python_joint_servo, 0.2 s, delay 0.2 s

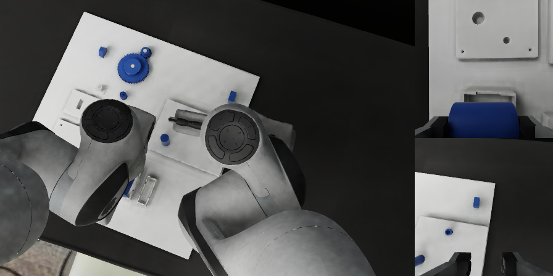R joints 14 17 7 -137 -28 166 88, 503 -36 130, 26 2 -96, 7 -100 0, 27. L joints -17 13 0 -151 -2 156 -55, 379 134 66, -13 2 -99, 99 -9 -13, 57. Camera 268 -56 1109, 21 6 -98, 28 -96 0
right.servo_j([0.243, 0.293, 0.122, -2.383, -0.491, 2.904, 1.535])
right.gripper.move(0.027)
left.servo_j([-0.293, 0.226, -0.006, -2.635, -0.043, 2.724, -0.954])
left.gripper.move(0.057)

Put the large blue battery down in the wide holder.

right.servo_j([0.691, 0.576, -0.383, -2.156, -0.878, 3.153, 2.093])
right.gripper.move(0.028)
left.servo_j([-0.290, 0.265, -0.006, -2.622, -0.045, 2.749, -0.949])
left.gripper.move(0.047)
